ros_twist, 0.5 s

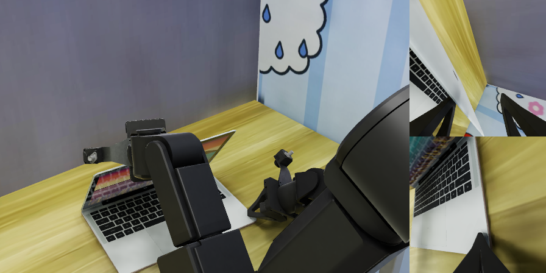R 424 14 19, 70 34 -63, -18 -77 -61, 0. L 526 195 193, 78 -40 -49, 43 -22 87, 56. Camera -212 620 736, 68 -52 -52, -61 -80 0

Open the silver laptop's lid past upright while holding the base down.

right_twist: {linear: {x: 0.000, y: 0.000, z: 0.000}, angular: {x: 0.00, y: 0.00, z: 0.00}}
right_gripper: {position: 0.000}
left_twist: {linear: {x: 0.102, y: -0.012, z: 0.041}, angular: {x: -0.06, y: -0.08, z: -0.01}}
left_gripper: {position: 0.055}
